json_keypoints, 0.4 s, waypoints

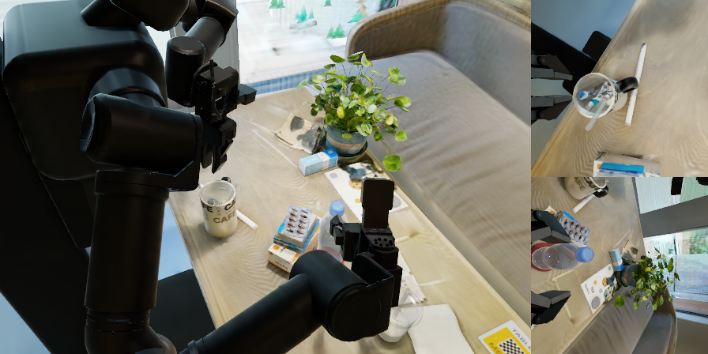R 349 -281 263, 39 77 -50, 89 -45 0, 61. L 159 36 223, -18 -5 -98, 55 -83 -6, 20. Camera -25 -693 899, 29 66 -70, 91 -40 0
{"right": {"points": [301.8, -373.3, 323.2, 312.6, -262.1, 263.4, 385.1, -298.9, 263.3]}, "left": {"points": [180.9, 41.6, 340.4, 170.5, 19.3, 221.3, 148.3, 52.9, 223.8]}}

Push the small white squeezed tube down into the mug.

{"right": {"points": [301.8, -372.9, 323.6, 312.6, -261.7, 263.6, 385.5, -298.8, 263.7]}, "left": {"points": [174.1, 28.0, 304.0, 158.6, 13.0, 185.4, 146.1, 32.1, 186.8]}}
